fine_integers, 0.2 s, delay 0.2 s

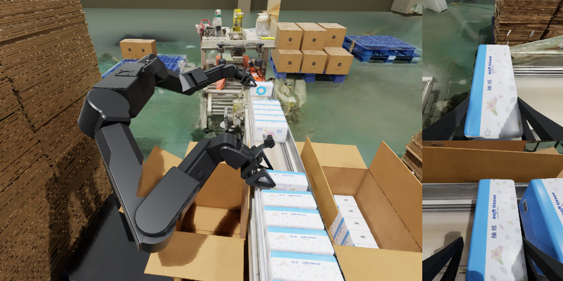R 506 -230 430, 81 -3 -58, -1 -100 5, 71. L 499 665 384, 87 -2 -49, 1 -100 6, 55. Camera 386 -788 933, -9 82 -56, 99 11 0
50640,-22994,43034,27534,262,14168,7124,49854,66461,38448,26719,639,15690,5528

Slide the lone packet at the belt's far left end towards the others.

50998,-23452,43094,27412,184,14124,2347,49918,64384,38573,26796,528,15568,1468
